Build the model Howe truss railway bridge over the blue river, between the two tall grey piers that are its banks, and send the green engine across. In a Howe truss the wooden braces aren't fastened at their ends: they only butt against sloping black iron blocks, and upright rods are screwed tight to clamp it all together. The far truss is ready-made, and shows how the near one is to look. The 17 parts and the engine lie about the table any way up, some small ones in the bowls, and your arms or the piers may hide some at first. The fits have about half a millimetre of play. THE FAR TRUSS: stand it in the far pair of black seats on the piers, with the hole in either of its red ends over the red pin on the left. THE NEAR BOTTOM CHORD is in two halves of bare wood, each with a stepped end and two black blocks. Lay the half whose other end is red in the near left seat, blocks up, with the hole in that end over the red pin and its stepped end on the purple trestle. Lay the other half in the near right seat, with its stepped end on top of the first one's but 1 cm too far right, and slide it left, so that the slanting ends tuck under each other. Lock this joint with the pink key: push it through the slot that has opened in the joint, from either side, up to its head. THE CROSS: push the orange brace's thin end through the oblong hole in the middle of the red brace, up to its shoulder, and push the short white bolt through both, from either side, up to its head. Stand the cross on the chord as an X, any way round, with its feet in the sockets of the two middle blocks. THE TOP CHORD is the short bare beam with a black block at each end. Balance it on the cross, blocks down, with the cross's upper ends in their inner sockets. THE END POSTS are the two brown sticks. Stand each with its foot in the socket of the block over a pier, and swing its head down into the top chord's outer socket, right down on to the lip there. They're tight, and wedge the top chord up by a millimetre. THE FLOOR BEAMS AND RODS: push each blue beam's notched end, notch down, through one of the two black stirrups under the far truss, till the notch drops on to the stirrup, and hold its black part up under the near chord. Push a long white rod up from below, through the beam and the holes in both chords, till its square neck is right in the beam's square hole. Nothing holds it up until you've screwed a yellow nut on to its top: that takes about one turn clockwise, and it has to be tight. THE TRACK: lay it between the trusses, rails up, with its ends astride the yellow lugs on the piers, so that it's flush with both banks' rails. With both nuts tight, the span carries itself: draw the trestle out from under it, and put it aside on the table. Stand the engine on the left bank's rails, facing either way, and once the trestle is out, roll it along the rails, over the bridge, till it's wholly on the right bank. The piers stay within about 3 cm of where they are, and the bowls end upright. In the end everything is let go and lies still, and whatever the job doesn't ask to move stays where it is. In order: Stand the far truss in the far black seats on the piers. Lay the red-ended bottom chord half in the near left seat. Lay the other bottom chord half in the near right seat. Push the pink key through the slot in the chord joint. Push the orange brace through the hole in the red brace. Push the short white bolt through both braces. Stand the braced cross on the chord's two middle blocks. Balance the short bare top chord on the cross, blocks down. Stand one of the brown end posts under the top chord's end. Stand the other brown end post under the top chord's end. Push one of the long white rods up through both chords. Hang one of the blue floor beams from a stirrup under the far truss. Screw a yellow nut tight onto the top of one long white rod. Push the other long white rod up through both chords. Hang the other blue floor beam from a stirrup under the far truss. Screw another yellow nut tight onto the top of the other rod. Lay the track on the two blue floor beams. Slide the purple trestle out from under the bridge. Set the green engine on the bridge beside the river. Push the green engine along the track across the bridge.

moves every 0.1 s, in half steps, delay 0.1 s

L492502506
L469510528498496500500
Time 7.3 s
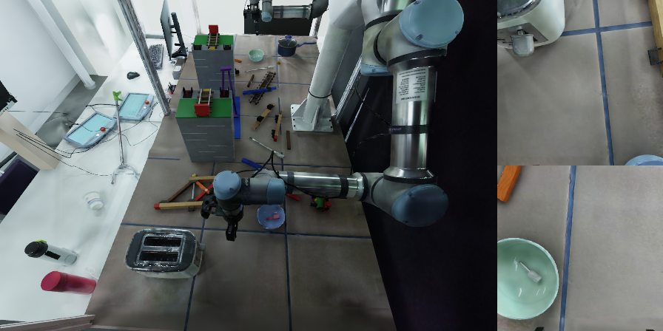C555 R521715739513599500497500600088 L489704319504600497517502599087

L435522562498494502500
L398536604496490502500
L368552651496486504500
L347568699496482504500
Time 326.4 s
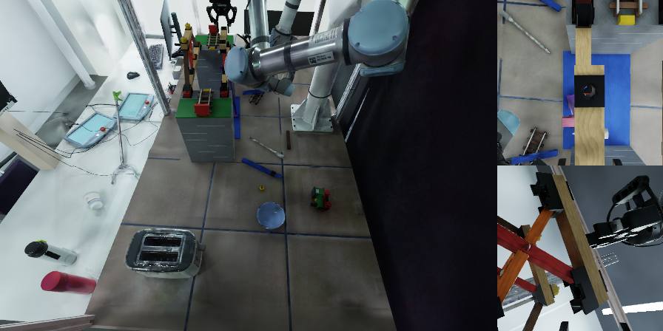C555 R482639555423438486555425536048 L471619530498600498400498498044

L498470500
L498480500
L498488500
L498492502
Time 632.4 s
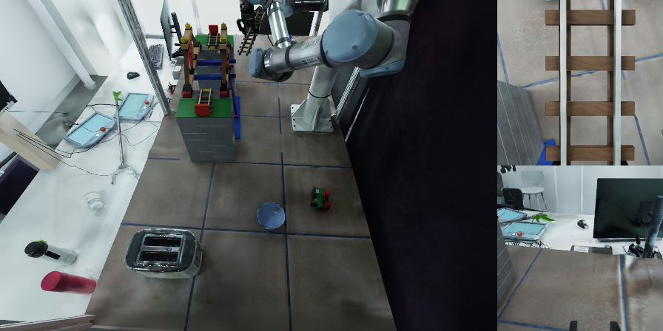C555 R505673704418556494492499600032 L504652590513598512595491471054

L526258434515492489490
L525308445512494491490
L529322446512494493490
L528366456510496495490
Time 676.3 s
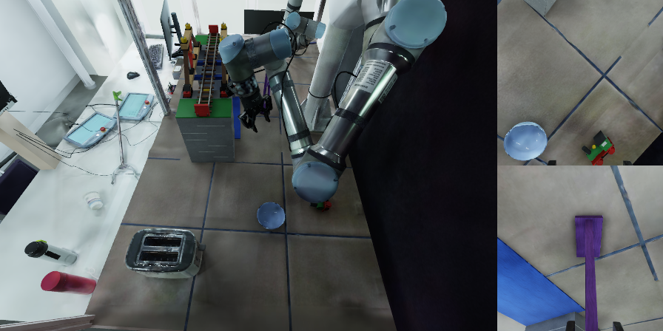C555 R539697560467576445586500449037 L514650400532595496575477562062

L496520498498496498500
L496542498498492498500
L496572496494486494500
L500604494492480492500
L505634490489474491500
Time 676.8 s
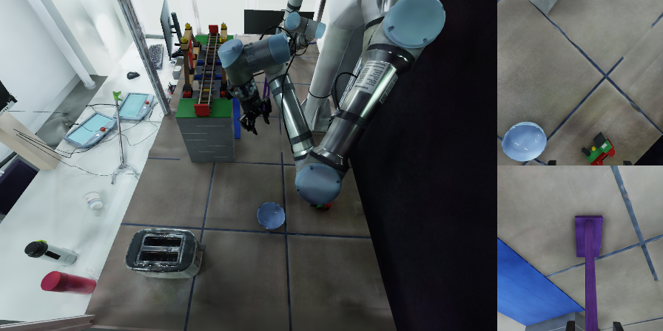C555 R539697560467576445586500449037 L514655399534594496572477566062

L517660483487470487500
L531682476485466485500
L550700467483462483500
L572710458481460483500
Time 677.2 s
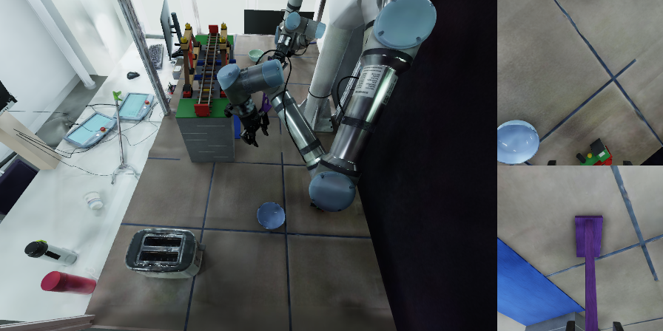C555 R539697560467576445586500449037 L516675397539592496561477576062

L595714447477458481500
L619712435475456481500
L640702424473456479500
L655686413473458479500
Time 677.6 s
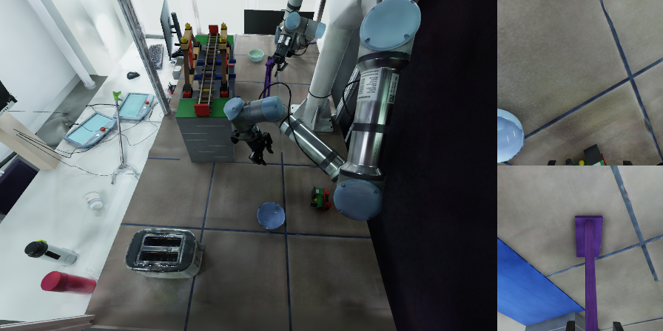C555 R539697560467576445586500449037 L527700391546588495545481587062

L669666403473460479500
L675642396471462480500
L674618392471464482500
L668592393473468481500
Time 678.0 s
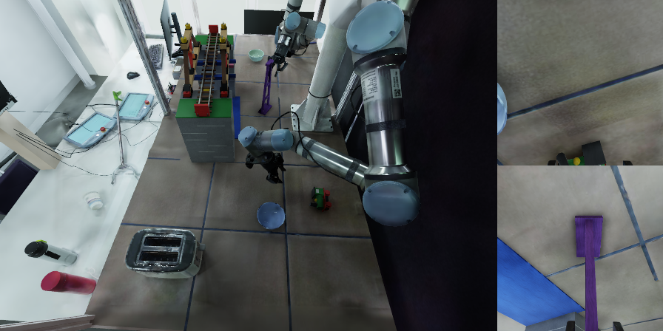C555 R539697560467576445586500449037 L544718381554584494530487594062

L655570397475472483500
L635550406477476485500
L612534422481480489500
L581522441486486493500
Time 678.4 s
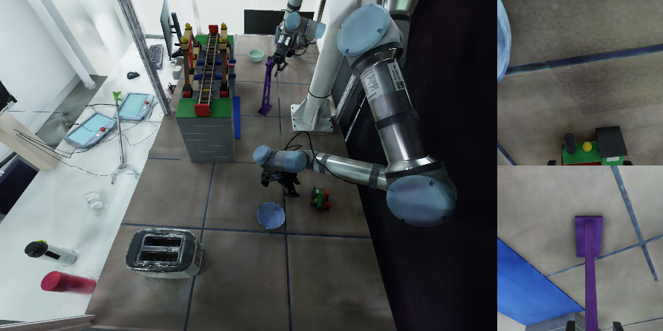C555 R539697560467576445586500449037 L565728368561579493516497599062

L554512461492492494500
L531506476496496496500
L517504487
L508504494
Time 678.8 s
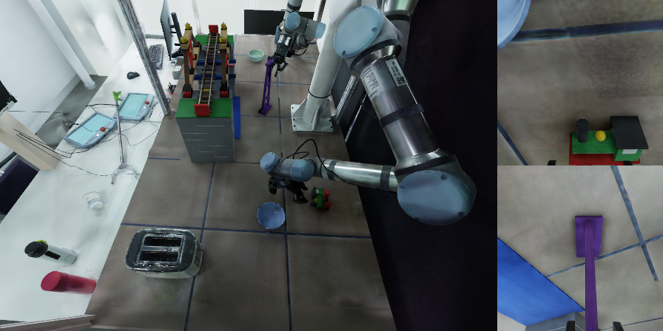C555 R539697560467576445586500449037 L571729363562578492513500599062

L504504496
L502502498
hold
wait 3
L504512500500498500478
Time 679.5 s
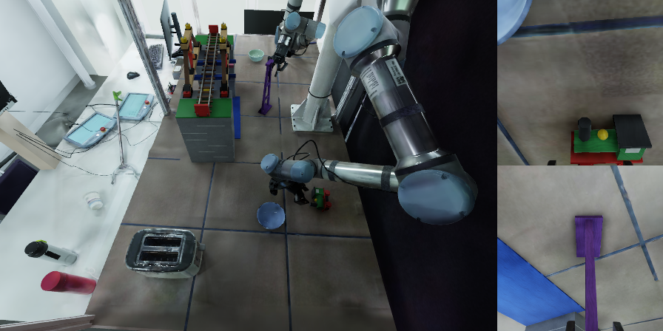C555 R539697560467576445586500449037 L572729363563577492513500599062

L510522499500498500478
L514532499500498500478
L516538497
L518540497500498498493
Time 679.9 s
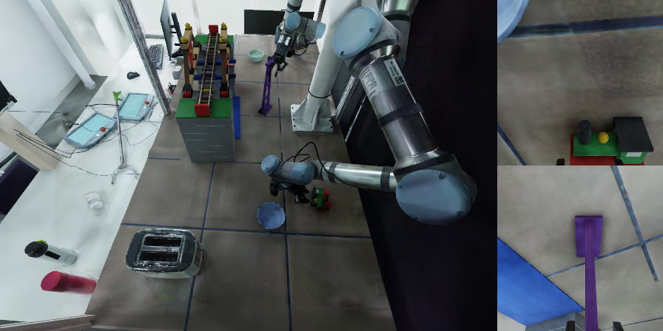C555 R539697560467576445586500449037 L573732363563577492512500599040

L518542495
L520544497
L518544499
L518546499
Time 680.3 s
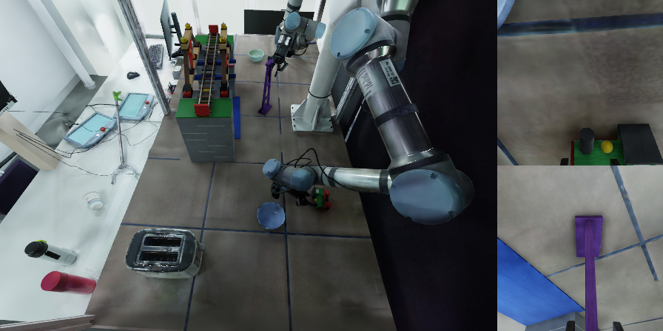C555 R539697560467576445586500449037 L575737362564577493512500599040

L518542499
L520542499
L522540499
L524540499
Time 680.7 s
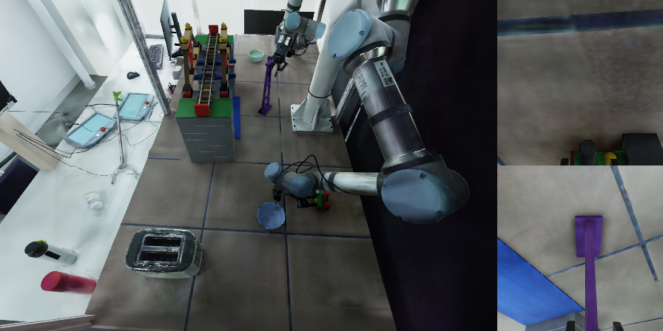C555 R539697560467576445586500449037 L577742362564577493511500599040

L520530499
L520530499
L522530499
L520528501
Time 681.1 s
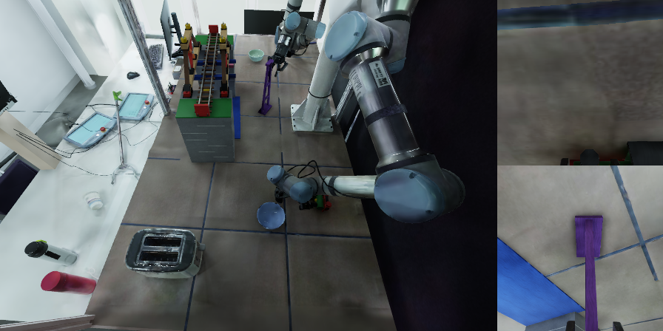C555 R539697560467576445586500449037 L580746361564577493511500599040

L520526501
L514518501
L508512502
L504508502
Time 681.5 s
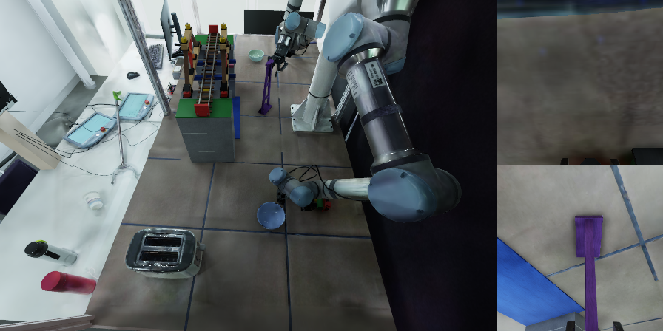C555 R539697560467576445586500449037 L583749361564577493511500599040

L500504502
hold
hold
L498500502502498500460
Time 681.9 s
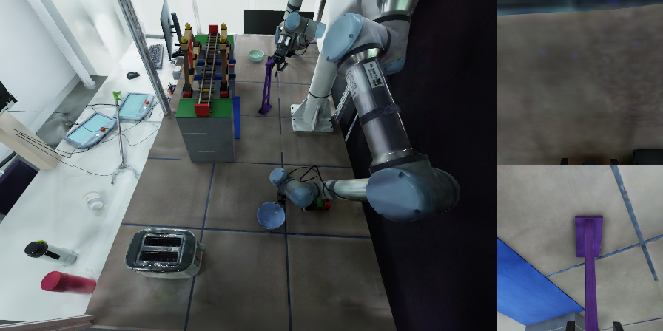C555 R539697560467576445586500449037 L583750361564577493511500599040

L498500502502498500460
L500500502500498500460
hold
L500500500500500500476
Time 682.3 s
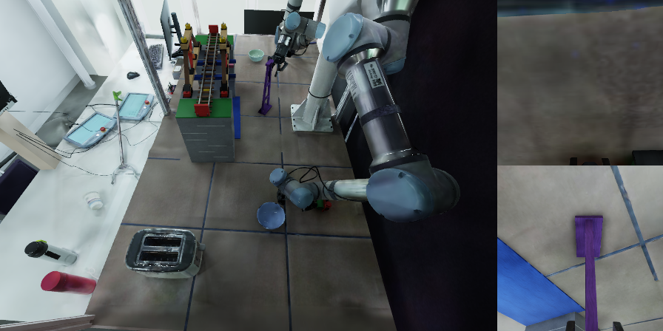C555 R539697560467576445586500449037 L583750361564577493511499599019

L500500500500500500481
L500500500500500500481
L500500500500500500481
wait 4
L500488500
L500476500
L500476500
L502466498
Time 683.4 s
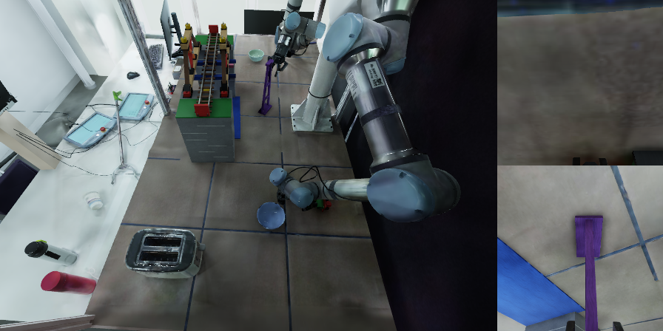C555 R539697560467576445586500449037 L583748361564577494511499599019

L502462498
L502456498
L502452500
L500458500
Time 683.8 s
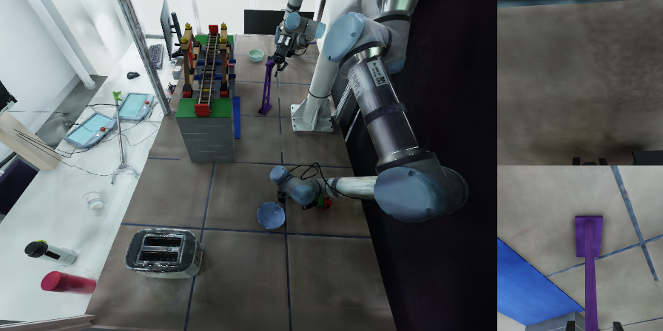C555 R539697560467576445586500449037 L583744361564577494511499599019

L500458500
L500456500
L502454498
L502456498
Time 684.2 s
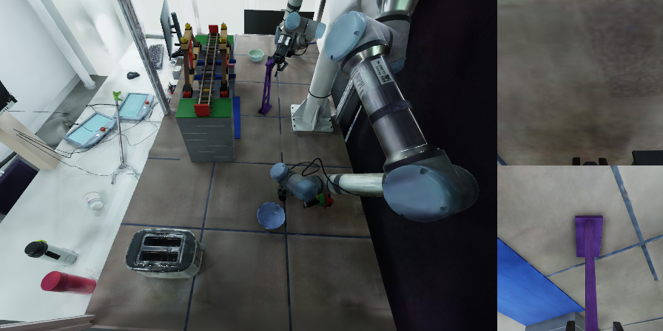C555 R539697560467576445586500449037 L583739361564577494511499599019

L502466498
L502478500
L502486500
L502492500
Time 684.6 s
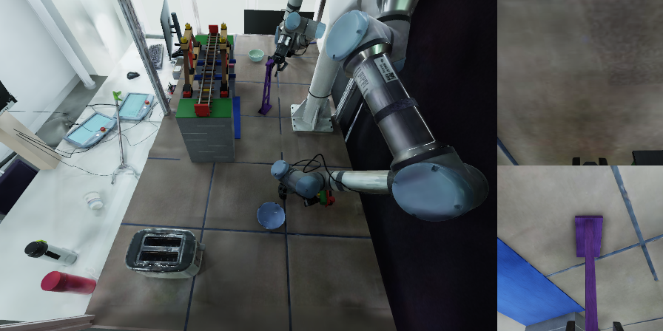C555 R539697560467576445586500449037 L583735361564577494511499599019

L502496500
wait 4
L487500515502500502490
L451498557506498508490
L392488618511494519490
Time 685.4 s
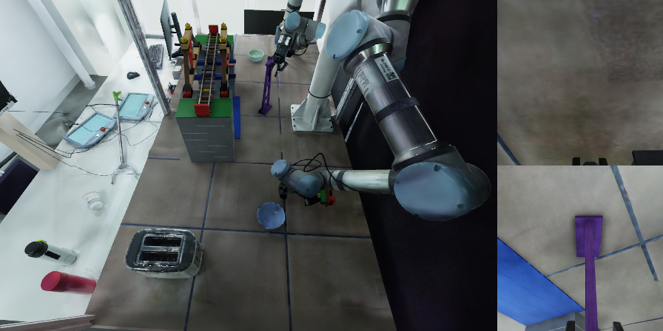C555 R539697560467576445586500449037 L582735362564577494510499599019

L322466690518490533490
L339468667516492531490
L287430710520488541490
L334438657516490533490
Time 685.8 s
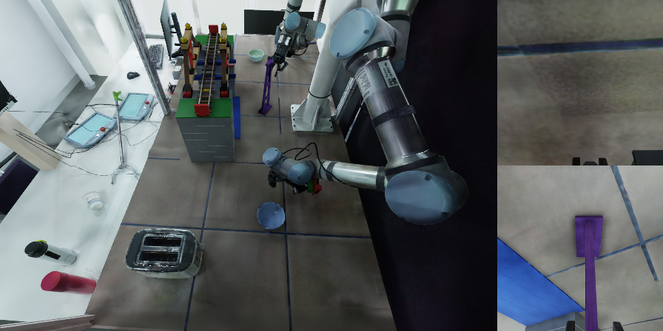C555 R539697560467576445586500449037 L567732379556583500508495600019

L281384698520488545490
L330402650516490535490
L278334686521488549490
L328362642516490539490
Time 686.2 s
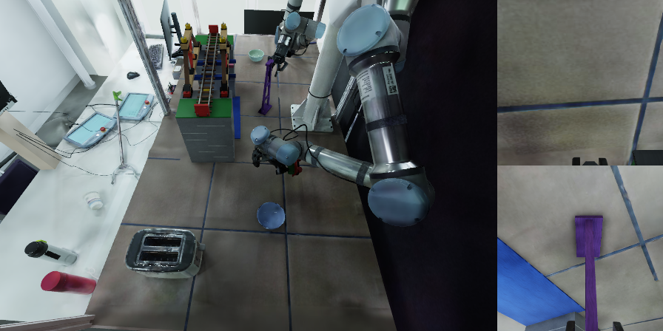C555 R539697560467576445586500449037 L541720403540591510504487599019

L287286668519488553490
L339326625514490541490
L311248641519488555490
L359300602514490543490
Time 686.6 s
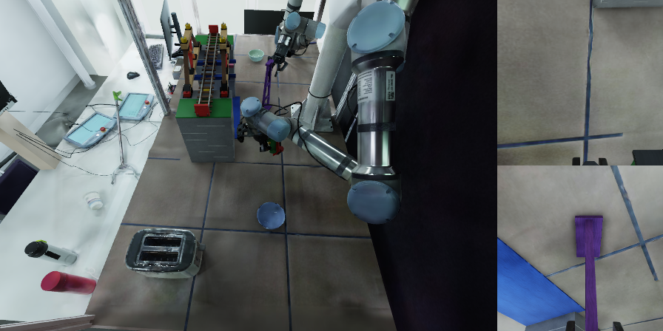C555 R539697560467576445586500449037 L518698421521596518503481598019

L346226611517488555490
L388286580512490543490
L388222582513488553490
L423286556510492541490
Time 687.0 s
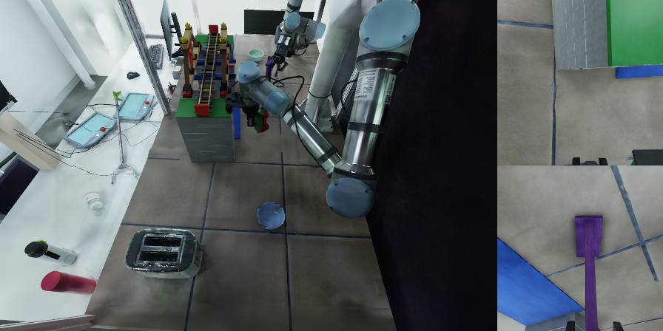C555 R539697560467576445586500449037 L501670433500597525503475597019

L429238556511490551490
L454300537508492540490
L464268534509492546490
L477262527509492548490
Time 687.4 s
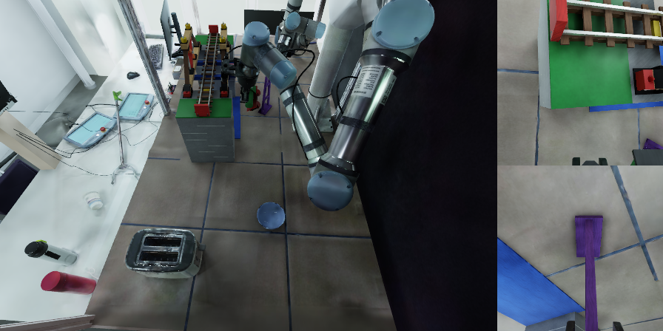C555 R539697560467576445586500449037 L494645439483594529504472596019

L489270523509492546490
L499310516506494540490
L503370510504494528490
L502422504503496516490
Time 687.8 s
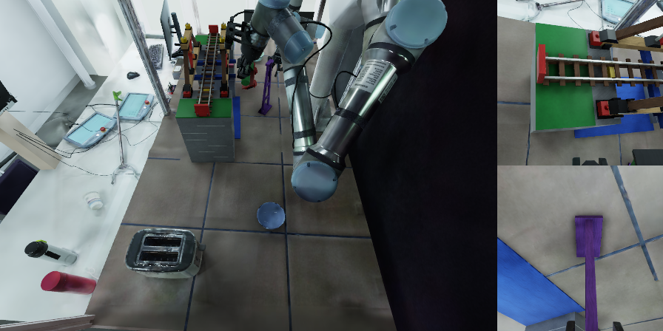C555 R539697560467576445586500449037 L492616442464588531506469595019

L502460502500498508490
L500480500
L500490502
L498494502
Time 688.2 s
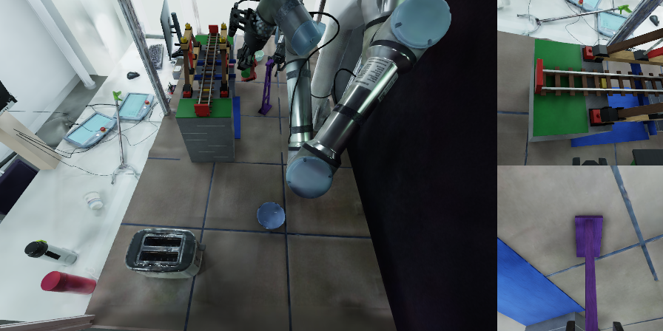C555 R539697560467576445586500449037 L493612442461587531506469595019

L498496502
hold
hold
hold
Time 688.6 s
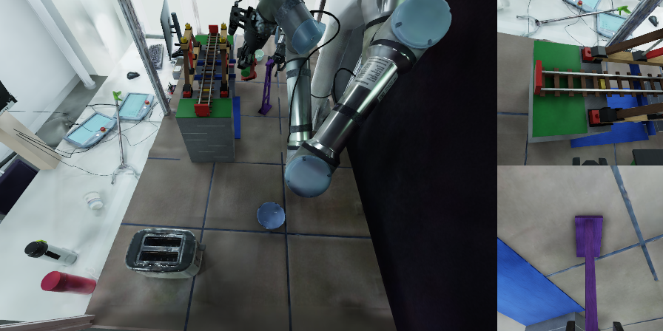C555 R539697560467576445586500449037 L493611443461587531507469595019

hold
L494504498500498502490
L478514497496498504490
L456526494490496509490
L428544494485492513490
L399558494479490519490
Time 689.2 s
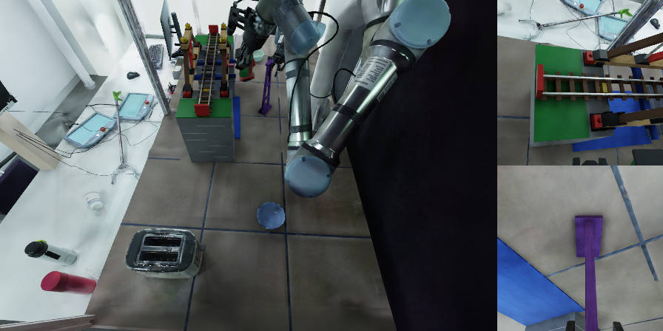C555 R539697560467576445586500449037 L490612442459586529507471595019

L378570497473488526490
L362576502472486532490
L356582508470486536490
L355582516470486540490
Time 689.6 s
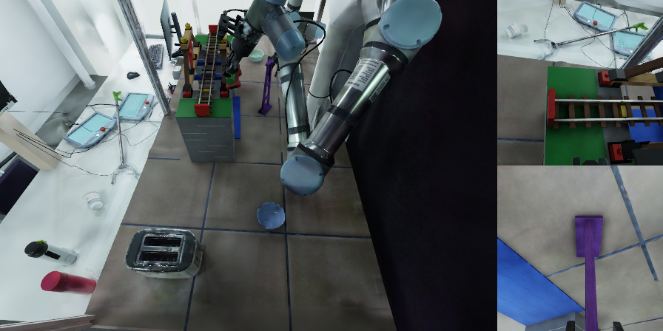C555 R539697560467576445586500449037 L474621442448584516504483598019

L361580522472488542490
L373574529476488541490
L390568532480490541490
L410558533484492537490
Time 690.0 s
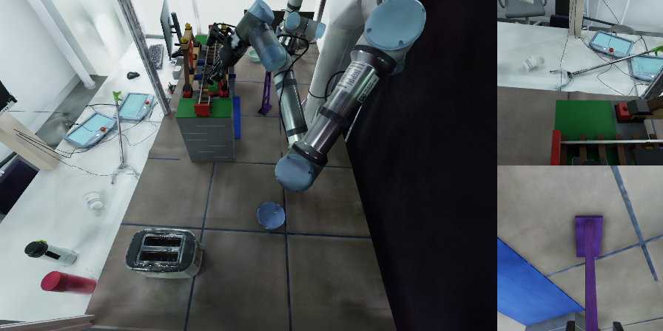C555 R539697560467576445586500449037 L459629444435576505501494600019

L430548530488494531490
L451536525491496523490
L471524518495496514490
L485516511496498508490
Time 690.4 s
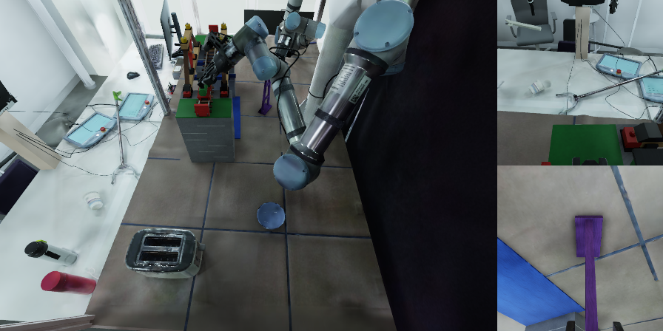C555 R539697560467576445586500449037 L449635447425566499498500600019

L492510506
L498506504
L500504502
hold
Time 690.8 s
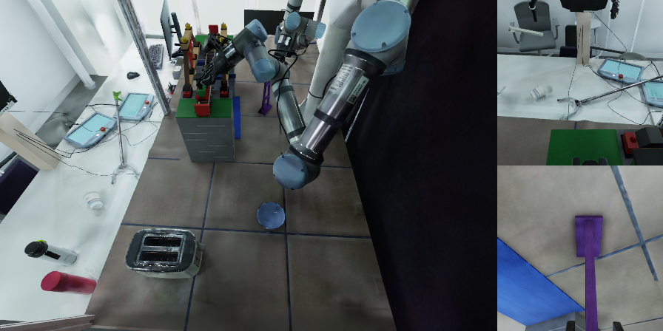C555 R539697560467576445586500449037 L448636448423564498498501600019

hold
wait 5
L500502500502500500490
L498504502504502498490
L498506502
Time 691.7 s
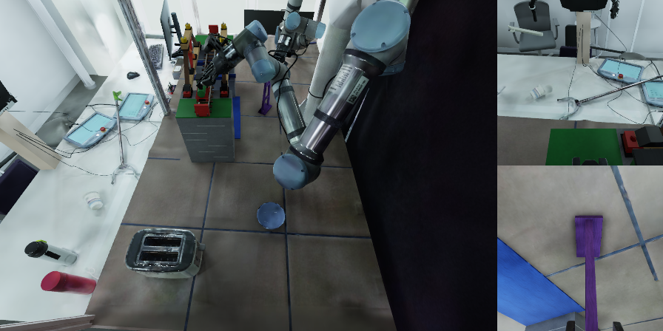C555 R539697560467576445586500449037 L448637448423564498498500600019

L498508500504502496490
L496508498
L498508498
L498508498
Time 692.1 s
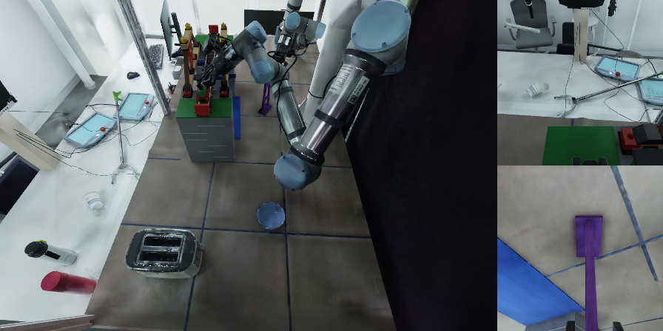C555 R539697560467576445586500449037 L448638449424566500499499600019

L498508498
L498508498
L498506498
L498508500
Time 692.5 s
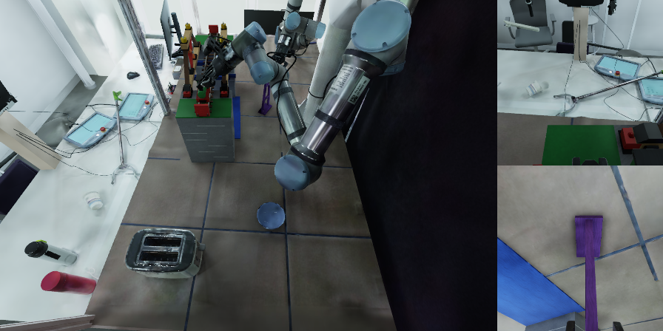C555 R539697560467576445586500449037 L448638448425566500499499600019

L498508500
L498508500
L498508500
L498510500
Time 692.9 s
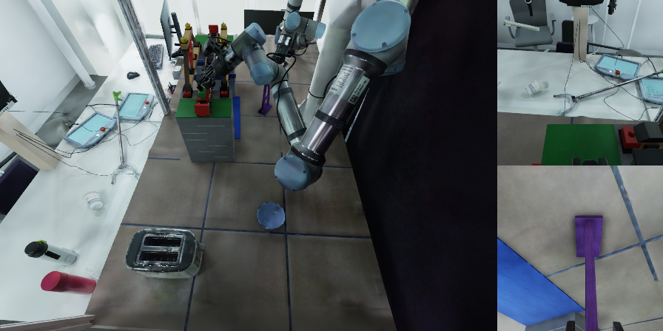C555 R539697560467576445586500449037 L448639448425566500499499600019

L500508498
L500506498
hold
hold
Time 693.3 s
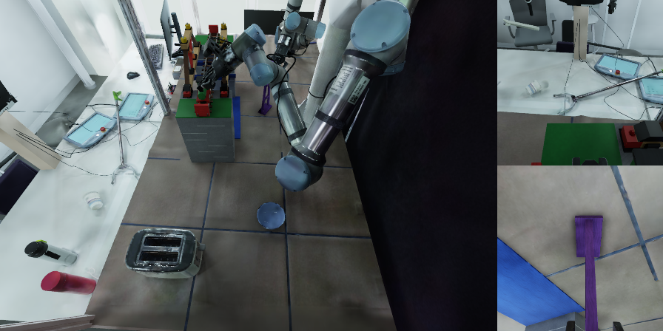C555 R539697560467576445586500449037 L448640448425566500499499600019

hold
L498500500500500498514
L498500500500500498506
L498500500500500498506
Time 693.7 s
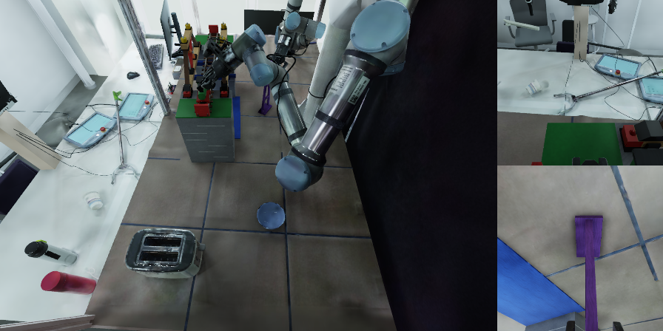C555 R539697560467576445586500449037 L448640448425566500499499600019

L500500500500500498506
hold
hold
hold
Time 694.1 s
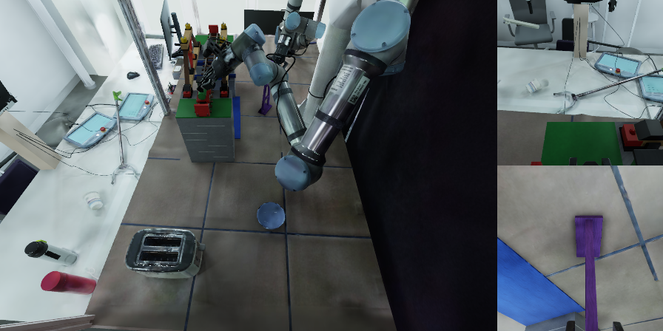C555 R539697560467576445586500449037 L448640448425567500499499600025

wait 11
L501500512500500494500
L501500524499500488500
L502500530499500484500
L500498534499498480500
L500496538499498476500
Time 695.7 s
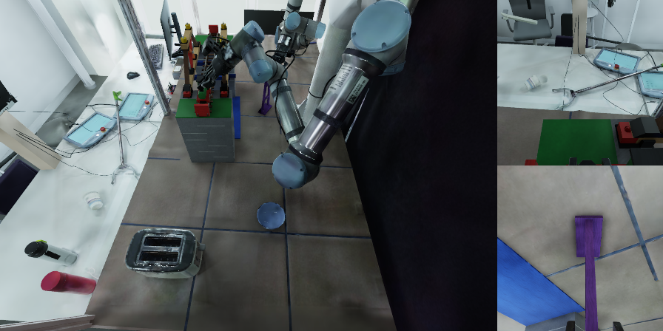C555 R539697560467576445586500449037 L448640451428570500499499600025

L500496542499498474500
L500496534499498478500
L500498536499498476500
L500498538499500474500
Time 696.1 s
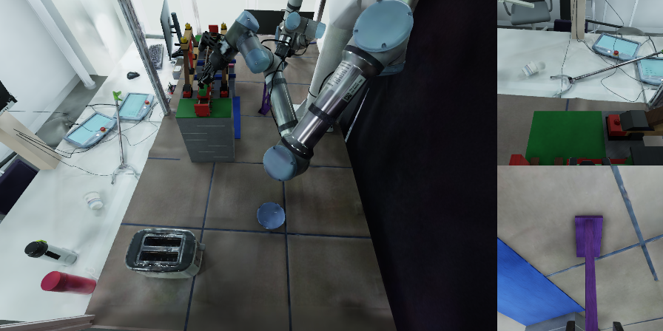C555 R539697560467576445586500449037 L448640455435576499498499600025

L498498538499500474500
L498498542500500472500
L498498544500500470500
L500498542500500472500
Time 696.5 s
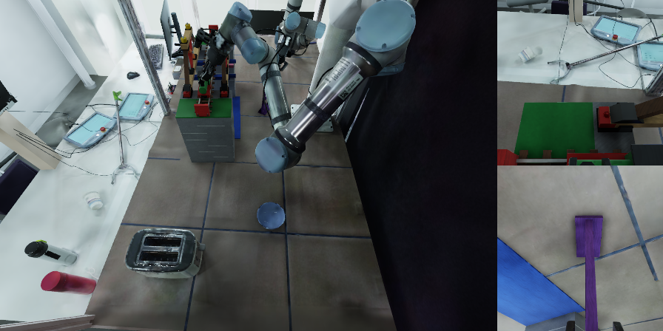C555 R539697560467576445586500449037 L448640460444583499498500600025

L500498544500500470500
L501498546500500468500
L500498542500500470500
L500498544500500470500
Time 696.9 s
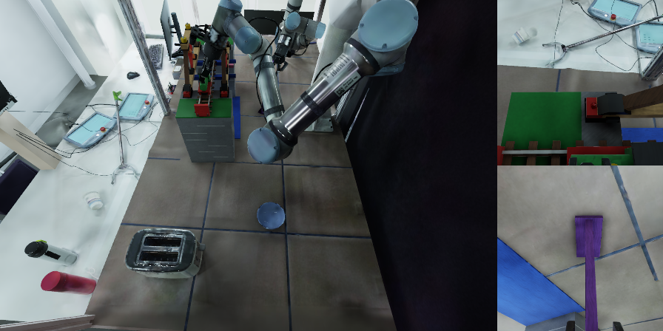C555 R539697560467576445586500449037 L449640465454589499498500600025

L498498544500500472500
L499498546500498472500
L498498538501498478500
L498498540501498480500
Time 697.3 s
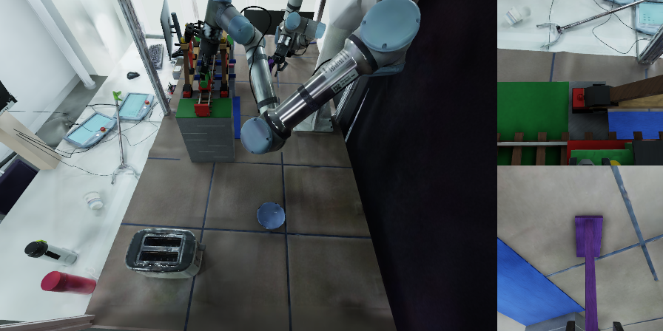C555 R539697560467576445586500449037 L449641472467594499498500600025

L498496540501500482500
L498496544501500482500
L499496546501500482500
L498496542501500484500
